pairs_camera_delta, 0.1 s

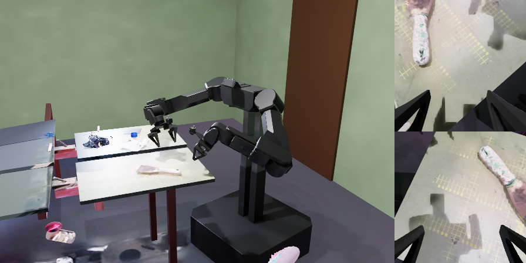R -156 56 1886, 36 93 -12, -76 22 -61, 99. L 1 114 1779, -53 72 46, 33 -32 89, 74. Base. Camera 794, 0 -94 -34

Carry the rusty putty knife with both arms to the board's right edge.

R: position x=+0 y=+0 z=+0 rotation rx=+0.0 ry=-0.1 rz=+0.0 | L: position x=+0 y=+0 z=+0 grip=+1 | base forward=+8 left=-6 turn_left=+0.5
